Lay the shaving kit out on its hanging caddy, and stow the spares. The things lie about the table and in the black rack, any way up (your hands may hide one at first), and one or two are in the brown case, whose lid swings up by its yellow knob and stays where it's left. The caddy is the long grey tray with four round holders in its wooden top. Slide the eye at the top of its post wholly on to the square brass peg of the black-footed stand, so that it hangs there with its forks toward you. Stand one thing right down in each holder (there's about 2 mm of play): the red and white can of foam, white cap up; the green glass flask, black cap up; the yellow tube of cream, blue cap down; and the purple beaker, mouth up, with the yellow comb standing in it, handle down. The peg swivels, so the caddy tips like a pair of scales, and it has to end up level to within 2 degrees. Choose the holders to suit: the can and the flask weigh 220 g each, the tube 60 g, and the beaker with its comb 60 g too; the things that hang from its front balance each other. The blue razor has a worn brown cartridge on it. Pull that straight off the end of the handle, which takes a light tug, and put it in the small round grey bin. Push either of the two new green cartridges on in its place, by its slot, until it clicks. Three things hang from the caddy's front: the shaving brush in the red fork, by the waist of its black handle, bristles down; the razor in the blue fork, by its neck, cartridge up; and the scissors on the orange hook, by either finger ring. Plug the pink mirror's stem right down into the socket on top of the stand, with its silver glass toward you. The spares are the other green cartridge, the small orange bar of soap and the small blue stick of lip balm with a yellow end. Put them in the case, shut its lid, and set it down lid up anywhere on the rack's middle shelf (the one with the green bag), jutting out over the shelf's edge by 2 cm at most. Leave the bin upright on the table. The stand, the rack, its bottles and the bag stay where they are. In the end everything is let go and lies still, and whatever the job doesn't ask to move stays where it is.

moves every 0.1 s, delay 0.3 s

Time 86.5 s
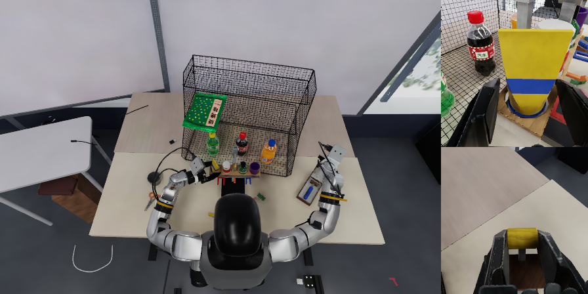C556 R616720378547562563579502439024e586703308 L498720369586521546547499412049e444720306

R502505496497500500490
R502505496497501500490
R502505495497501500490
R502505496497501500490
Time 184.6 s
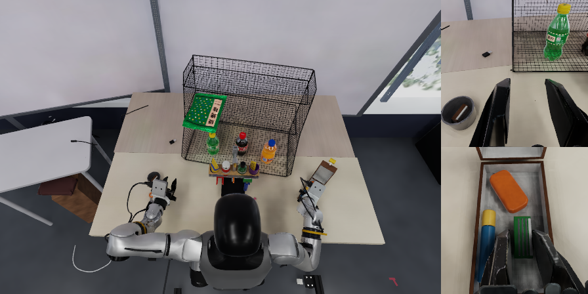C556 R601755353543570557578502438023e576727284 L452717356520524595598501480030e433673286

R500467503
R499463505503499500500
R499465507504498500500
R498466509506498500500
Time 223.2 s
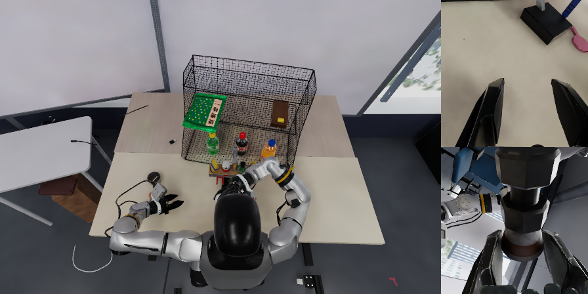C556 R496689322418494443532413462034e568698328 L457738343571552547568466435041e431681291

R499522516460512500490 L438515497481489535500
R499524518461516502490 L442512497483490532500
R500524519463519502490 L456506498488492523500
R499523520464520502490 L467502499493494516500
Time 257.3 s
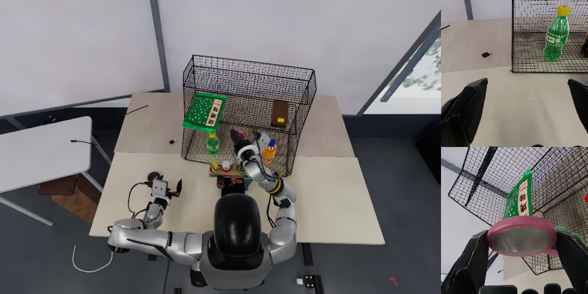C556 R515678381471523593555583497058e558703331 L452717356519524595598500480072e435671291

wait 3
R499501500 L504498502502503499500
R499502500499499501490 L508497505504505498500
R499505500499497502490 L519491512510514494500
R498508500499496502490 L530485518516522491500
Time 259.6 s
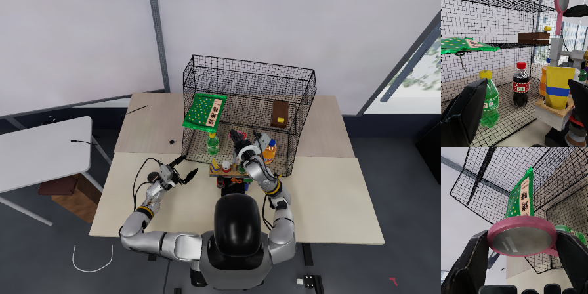C556 R514679381468522592553585499058e555707330 L473705367574480564565500424072e431699297

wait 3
R500501500
R500502500
R500504500
R500505499
R499506499
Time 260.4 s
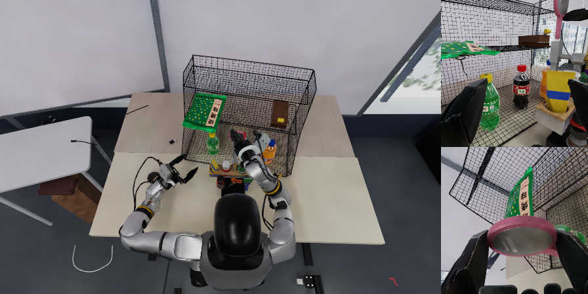C556 R514679381468522592553585498058e555708330 L473704368574479564565500424072e431699297

R498507499e494511496
R499511499e493513495
R501513500
R500508499
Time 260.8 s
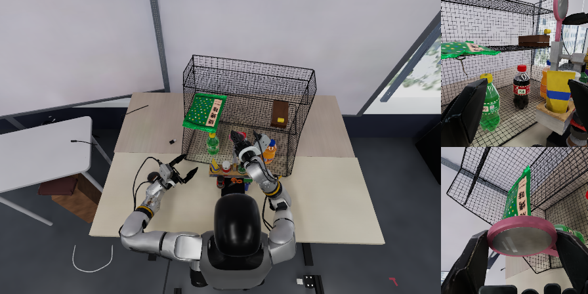C556 R514682381467522592553585499058e555710329 L473704368574479564565500424072e431699297

R500504499
R499503499
R499503500
R499504500
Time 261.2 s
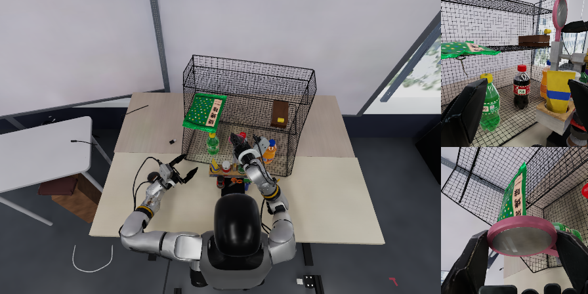C556 R515685381467521592552585499058e554713327 L473704368574479564565500424072e431699297

R499504500
R499503500
R499503500
R500503500
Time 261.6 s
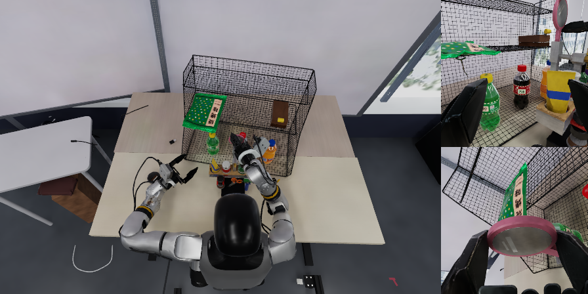C556 R514685381467521592552585499058e554714327 L473704368574479564565500424072e431699297

R500503500
R499503500
R500503500
R500503500
R500503500
R500503500
R500503500499500500516
R500503500499500500516
R500503500499500500514
R500497499
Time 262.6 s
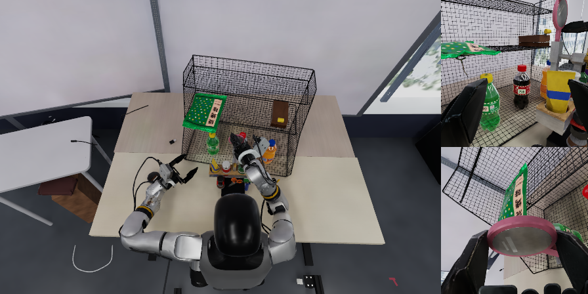C556 R514685381468521592553585500058e554714327 L473704368574479564565500424072e431699297

R500497499
R500497499
R500497499
R500497499
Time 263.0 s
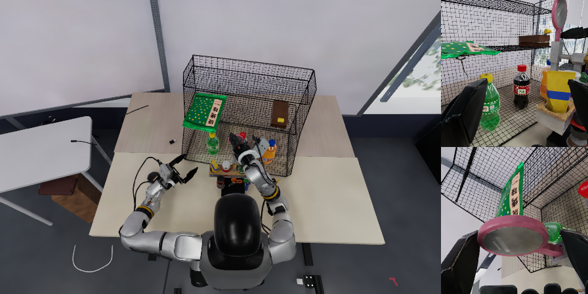C556 R515686381468522592553585498073e554714327 L473704368574479564565500424072e431699297

R499497500
R499498500
R499498500
hold
hold
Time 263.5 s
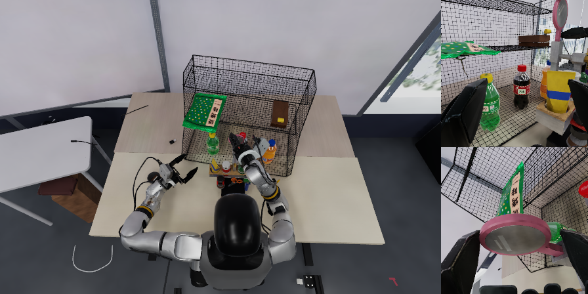C556 R515686381468522592553585498073e554714327 L473704368574479564565500424072e431699297

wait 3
R500500497501500500500
R500500494502499501500
R500499483506496503500
R500499474510494504500
R501497469512493505500
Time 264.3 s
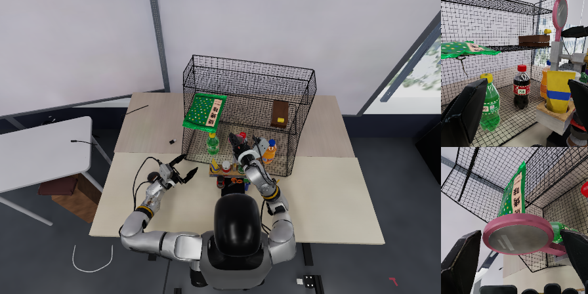C556 R514685380467521592552585500073e555715326 L473704368574479564565500424072e431699297

R502495468513494505500
R510496476513497501500
R517498483513500497500
R536502494514507488500e527510473
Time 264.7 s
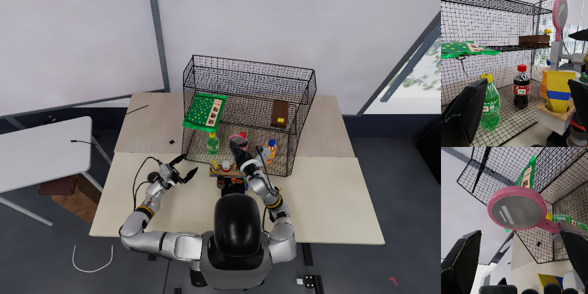C556 R514686372460510591547587511073e557720321 L473704368574479564565500424072e431699297

R550505499515511483500e534507465
R565511502515514475500
R572514501515514471500
R573521497510510467500
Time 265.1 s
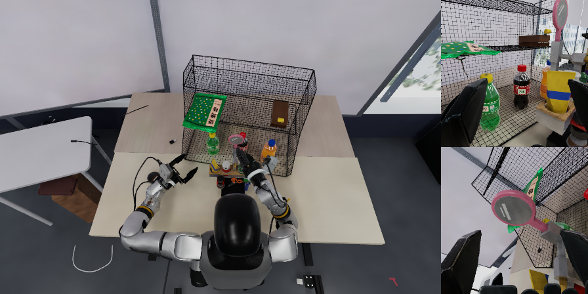C556 R522686368462499592553582523073e565725312 L473704368574479564565500424072e431699297

R571526495504507464500
R563535486498503462500
R557542479494501462500
R547545474492500465500
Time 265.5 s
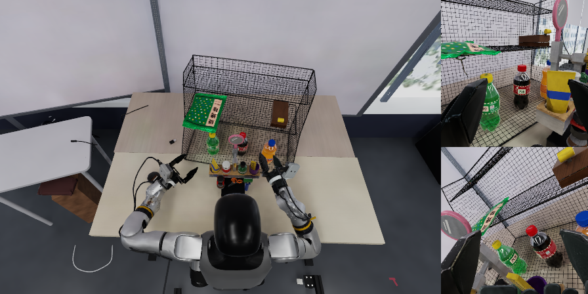C556 R550696368475499597584550522073e580721290 L473704368574479564565500424072e431699297

R540543473492499466500
R527531480494499475500
R519520486496499483500
R510508494499500492500
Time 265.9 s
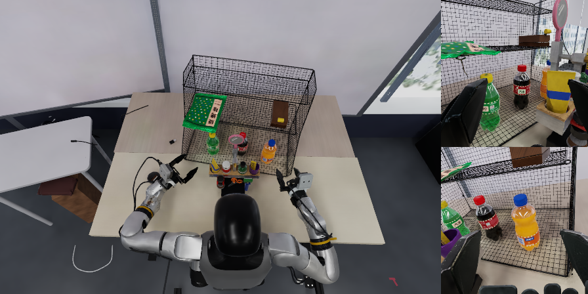C556 R565711360477516596596519520073e585715273 L473704368574479564565500424072e431699297

R507505496499501496500
R504502498
R503503498
R503503498
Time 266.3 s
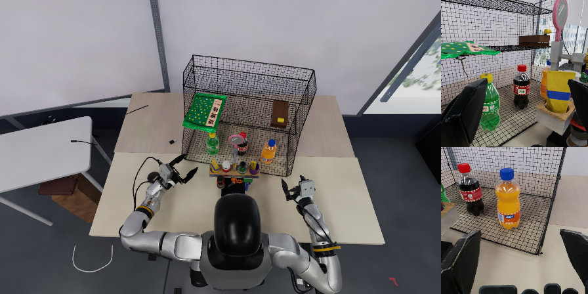C556 R570717356479523595598502521073e584713267 L473704368574479564565500424072e431699297

R503503498
R502502498
R502500499
hold
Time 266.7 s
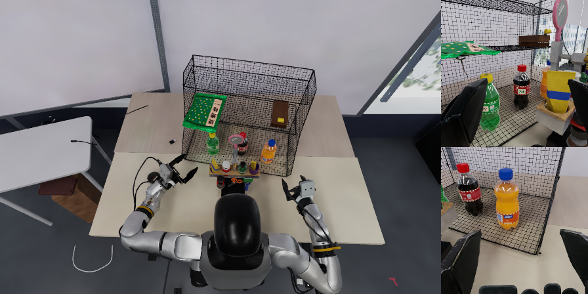C556 R571718356479524595598502521073e584713266 L473704368574479564565500424072e431699297

hold
hold
hold
hold
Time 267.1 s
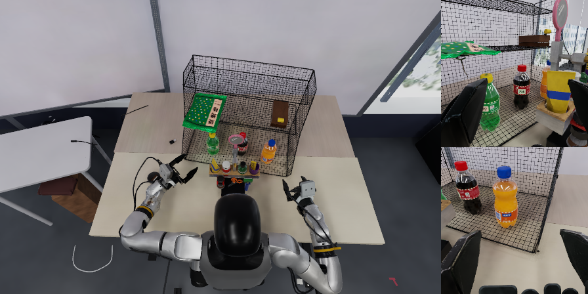C556 R571718356480524595598501521073e584712266 L473704368574479564565500424072e431699297

hold
hold
hold
hold
